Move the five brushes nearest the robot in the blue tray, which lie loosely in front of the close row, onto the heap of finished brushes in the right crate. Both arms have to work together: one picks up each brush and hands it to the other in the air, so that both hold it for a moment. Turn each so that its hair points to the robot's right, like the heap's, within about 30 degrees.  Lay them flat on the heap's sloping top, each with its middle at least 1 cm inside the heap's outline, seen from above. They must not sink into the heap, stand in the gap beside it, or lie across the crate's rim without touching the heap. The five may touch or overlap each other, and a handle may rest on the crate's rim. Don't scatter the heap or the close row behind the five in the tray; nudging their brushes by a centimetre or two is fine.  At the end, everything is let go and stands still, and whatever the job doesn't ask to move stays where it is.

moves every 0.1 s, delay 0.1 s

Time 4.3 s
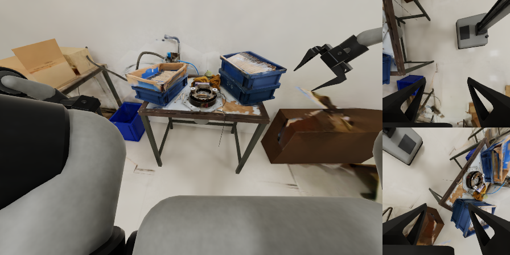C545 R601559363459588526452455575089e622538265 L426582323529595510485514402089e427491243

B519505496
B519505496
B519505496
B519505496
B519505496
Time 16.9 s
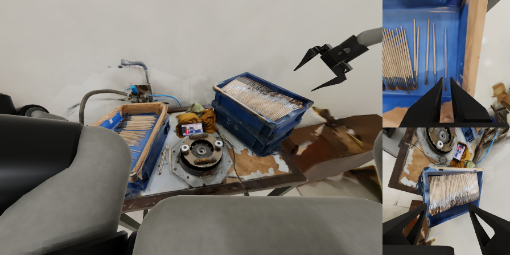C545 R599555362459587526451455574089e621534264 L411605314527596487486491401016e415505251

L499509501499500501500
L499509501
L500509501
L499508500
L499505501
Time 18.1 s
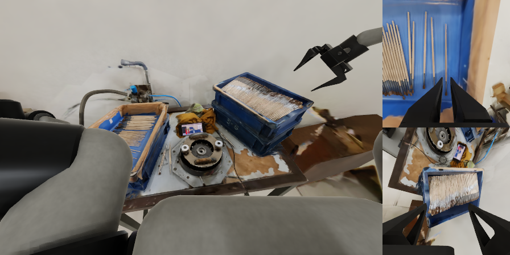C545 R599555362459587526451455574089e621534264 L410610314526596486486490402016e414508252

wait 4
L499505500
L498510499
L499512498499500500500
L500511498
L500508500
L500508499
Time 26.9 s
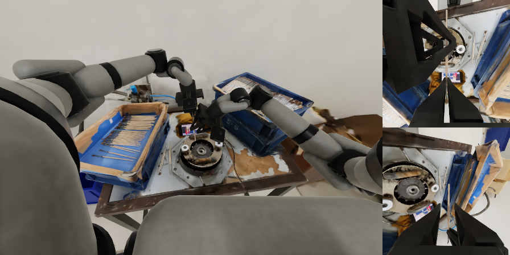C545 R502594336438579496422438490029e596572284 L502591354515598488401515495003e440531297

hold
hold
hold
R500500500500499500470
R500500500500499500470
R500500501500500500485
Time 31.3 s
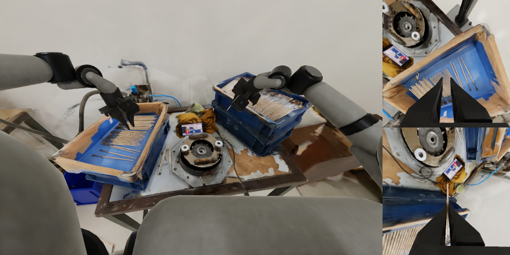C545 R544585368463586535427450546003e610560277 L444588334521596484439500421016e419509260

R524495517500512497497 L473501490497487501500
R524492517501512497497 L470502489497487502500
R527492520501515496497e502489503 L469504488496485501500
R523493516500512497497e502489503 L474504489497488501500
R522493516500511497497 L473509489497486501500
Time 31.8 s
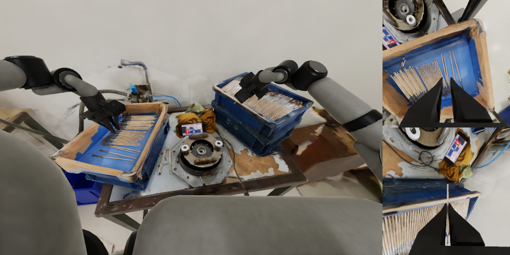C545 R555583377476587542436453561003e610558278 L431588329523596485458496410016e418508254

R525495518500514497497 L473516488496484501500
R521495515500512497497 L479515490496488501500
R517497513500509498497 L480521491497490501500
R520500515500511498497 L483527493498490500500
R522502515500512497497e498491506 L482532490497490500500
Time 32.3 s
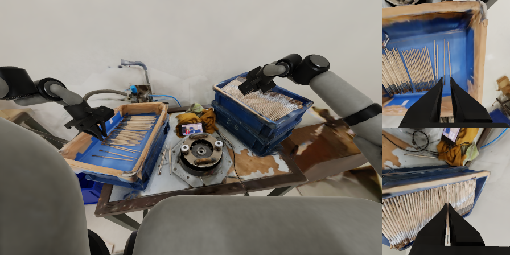C545 R566581385489588547448455572003e609556280 L420595325524596485476491403016e417508252

R511500508499507498497e500489504 L489521492498494500500
R507502507 L494516497
R509507507501502500497 L495518499
R509511506 L495520497
R504510504501501500497 L498518497
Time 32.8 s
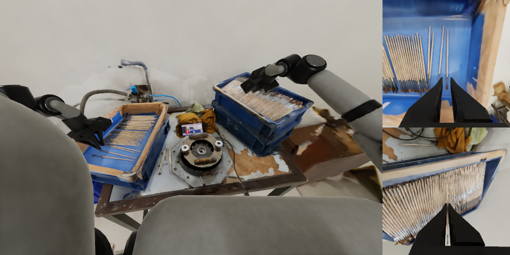C545 R573583389496588547454457578003e609554282 L415604323526596486485490402016e416511254

R504511503 L499514498
R502510502 L498512498
R503509502 L498511498
R502508502500500500497 L498511498
R502508502 L498511498
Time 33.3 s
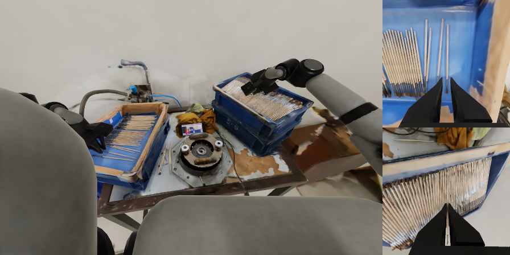C545 R575586391497588547455456578003e608555282 L414609322526596486484490402016e416513255

R501508502500501500497 L499511498
R500506501 L499508499
R499504500 L500505499
R500503500 L500503499
R500502500 L500502499
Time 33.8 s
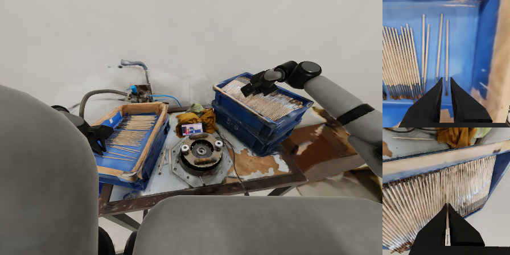C545 R576588391498588547455457578003e608556282 L414612322526596485484489402016e416515256

R500502500 L500502499
L499502499
L499502499
L500502499
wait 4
R500503500 L501504500
R500505500 L502507499
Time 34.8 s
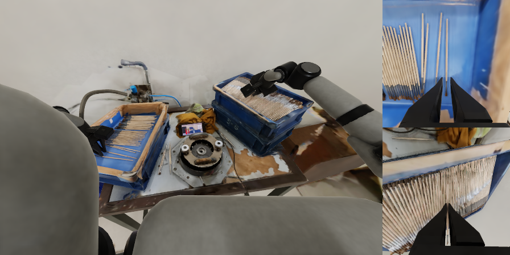C545 R576589392498588548456456578003e608556282 L413612322525596486484489402016e416515257

R500506499 L502508498499501500500
R500506500 L501508499
R500504500 L500506500
R500504500 L500505500
R500504500 L499506500
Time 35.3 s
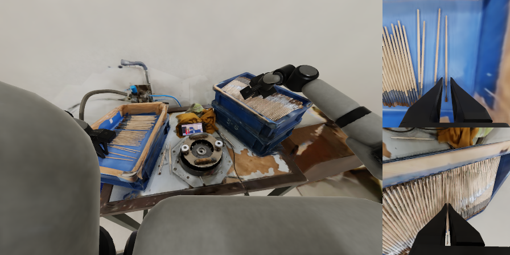C545 R576591392498588547456456578003e607557282 L414616321525595484483488402016e416516258

R500504500 L499506500
R499503499 L500503500
hold
hold
hold
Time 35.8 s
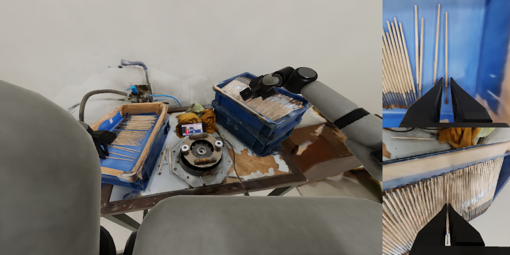C545 R576593391498588547456457579003e607557281 L414617321525595484483488402016e415517258

hold
R500499500500500500518 L500501500501500500484
R500499500500500500518 L500500501501500500484
R501499500500500500514
hold
hold
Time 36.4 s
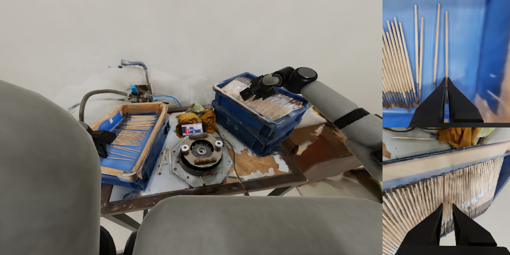C545 R576593391498588547456457579020e607557281 L414617321525596485484489402004e415517258

hold
hold
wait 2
R500491498 L500491501
R500483497 L499481502
R498476492500498501500 L499470502
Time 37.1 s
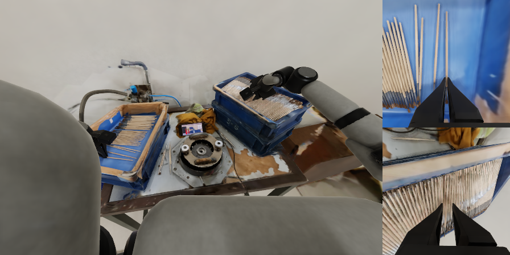C545 R575592391497588547455457578020e608557281 L414617321525596485483489402004e416516258

R498468491 L496461504
R491473486500494501500 L498459506501503500497
R483483482499490502500 L502458508502507499497
R485491484499491501500 L504465508503507499497
R482497483499490501500 L511469509503509499497
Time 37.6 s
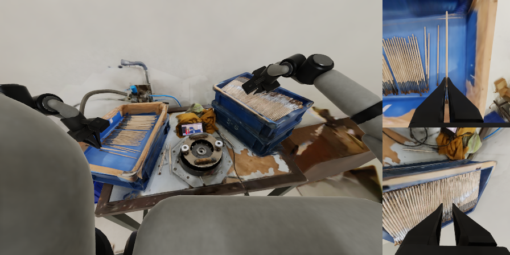C545 R570580385489588547449454573020e611553279 L414601322525596484477489403004e416511254

R478502479499487502500 L518470510503513499497
R480503482499488502500 L518472512504512499497
R480501484500489502500 L523480513504513499497
R476500482500487503500 L530488512503515499497
R477500483500488503500 L529490512503513499497
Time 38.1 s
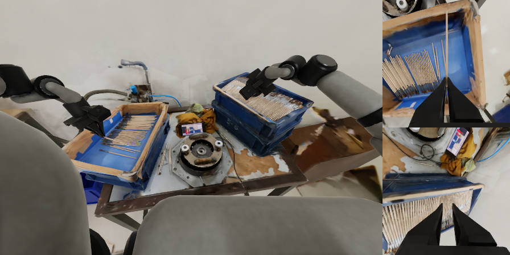C545 R559580376478588543437454562020e613552276 L423591326524596484459495409004e417509254

R479500484500489503500 L529492512503513500497
R475500481500487503500 L530495512504514500497
R478500483500489503500 L528496512504513500497
R478501482499489503500 L531496514504513499497
R475502480499487503500 L532495515504514499497
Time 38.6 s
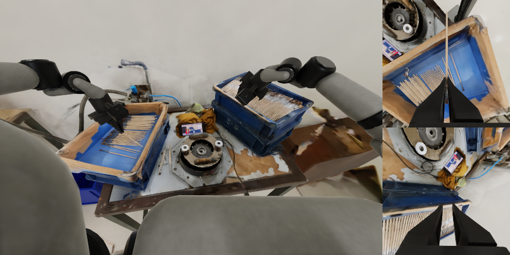C545 R548579368466586537428450549020e613553275 L437591331522596483440499420004e418510259

R476502481499488503500 L530495513504513499497
R475501481499488503500 L531497512504514499497
R472501479500486503500 L531498513504515499497
R474501481500487503500 L529497513504512499497
R475499482500488504500 L530498512504512499497e503511516
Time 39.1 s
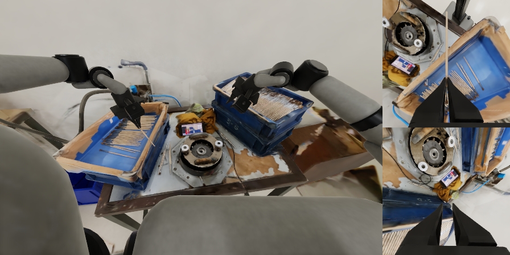C545 R536580359456585528421448533020e612554276 L453590337520597484423505436004e420512267

R473499480499487504500 L532499512503514499497e504513518
R475499482499488503500 L528500510502513499497
R476498483500488503500 L529502508502513500497
R475498481500486503500 L529500512504514500497
R477499482500488502500 L525498512504512500497
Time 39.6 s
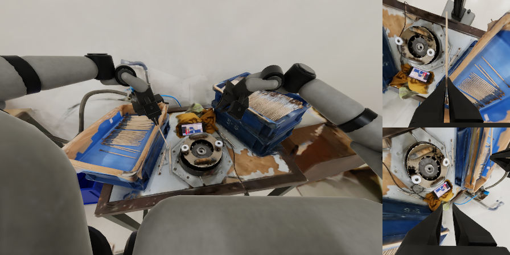C545 R524580350446582517419444517020e609557279 L468590342519597485411511455004e423517276

R477499483500488502500 L529499510503513500497
R476499481500486502500 L529500512503514500497
R478500482500488502500 L527499511503512500497
R478506484500489502500 L528500510503512500497
R477512484500488502500 L528500512503513500497
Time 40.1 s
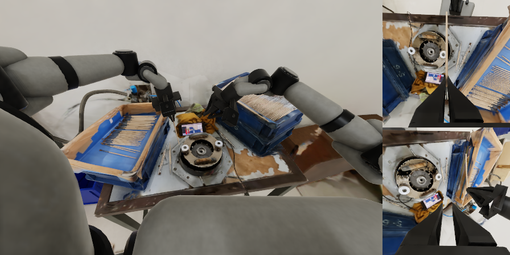C545 R512581341440580504420439501020e604560283 L483591347518597486404514477004e429522285

R478514485500489501500 L528499512503512500497
R485514491501494501500 L526499509502508500497
R491517495500497500500 L519500508501504501497
R494518496 L514499508501502501497
R494514496 L511499507501502501497e512496507
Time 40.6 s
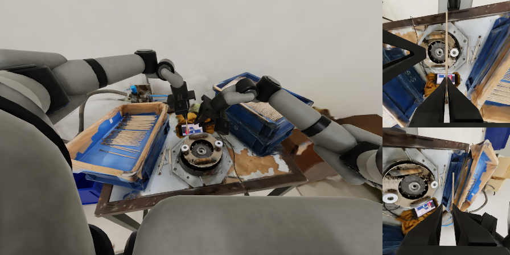C545 R505587337438579498422438492020e599566285 L496591351517598486402516491004e437526293

R495510497 L509498506e511494506
R495509496500498500500 L507497505
R496509497 L508495505502502500497
R496508497 L506497505
R497508497 L506497505
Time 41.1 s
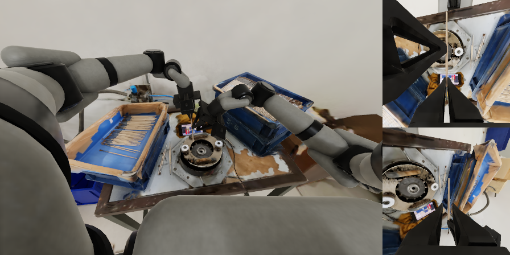C545 R503592336439579497422439491020e597569285 L500592352516598486401515493004e441526296

R496508497 L507496506
R497506497 L504496505e507493502
R498504497 L500496504e504493501
R499502498 L498496503
R499502498 L499496502
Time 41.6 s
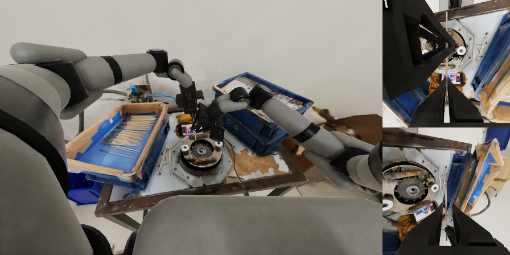C545 R502594336439579497422439491020e597570285 L502592353516598486401516493004e443526297

R499501498 L499496502
R499502498 L499496502
R500501499 L499498501
R500501499
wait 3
R500500500500499501479
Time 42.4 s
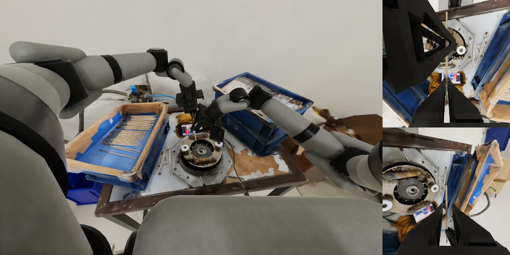C545 R502594336438579496422438490020e596570285 L502592354516598486401515494004e443525297

R500500500500499501479
R500500500500500500492
hold
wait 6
L500499500500501500514
L500500500500501500513
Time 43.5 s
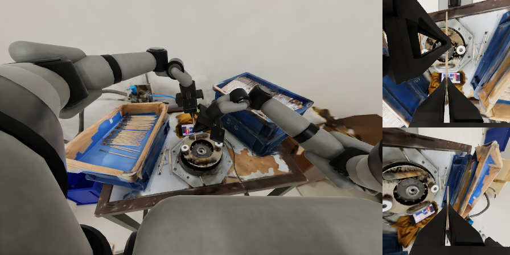C545 R502594336438578496422438490003e596570285 L502592354516598487401515494004e443525297

L500500500500500500510
hold
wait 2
L495492500
L491482500
R510499507 L479483497500497500500
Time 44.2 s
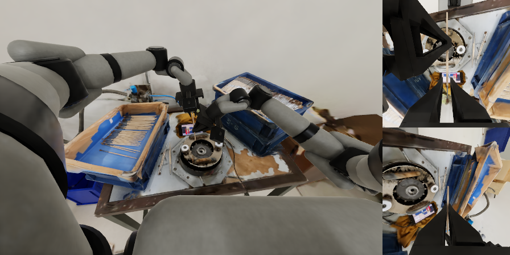C545 R502594335438578496422438489003e597570285 L502589354516598487401516495015e443525297

R520497514500501500497 L466491493499494501500
R516496512 L473499493499495501500
R517492513501505499497 L476501492498492501500
R522492515501509499497 L474500490497488500500e485486482
R523493517501510498497 L473500491497488500500
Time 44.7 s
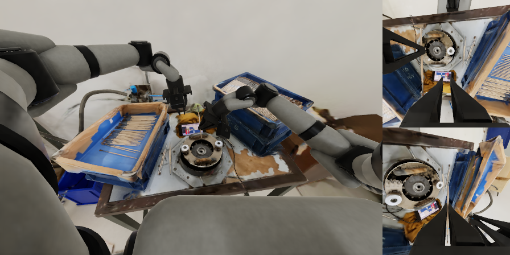C545 R509594340439579498421439494003e599568284 L490586351515598486402513485015e436520291

R523494516500511498497 L468499494498486501500
R525494517500514498497 L469498490497485501500
R524494516500512498497 L474500490497488501500
R524496515500512498497 L471500492497487501500
R526495518500514497497 L470500490496485500500
